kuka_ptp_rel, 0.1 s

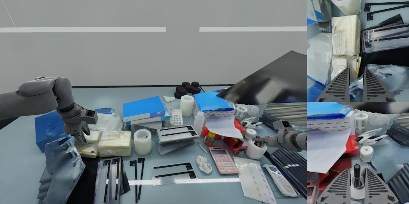R joints -81 -65 10 -82 62 -40 6, 425 -614 116, 69 -9 -71, -13 -99 0, 42. L joints 27 84 48 -128 10 47 -76, 349 377 216, 26 8 -96, -96 -6 -27, 40. Base. Camera -115 26 699, 87 0 -50, 0 -100 0

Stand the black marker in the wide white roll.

R: PTP_REL {A1 0.15, A2 0.09, A3 0.00, A4 0.00, A5 0.00, A6 0.00, A7 -0.26}
R: GRIP(35.2)
